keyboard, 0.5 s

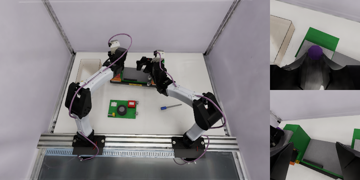R 56 712 611, -30 9 95, 90 37 25, 89. L -134 747 666, -26 40 88, 96 -1 29, 26. Camera 956, 0 87 50, 100 1 0

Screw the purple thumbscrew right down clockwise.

L> x26
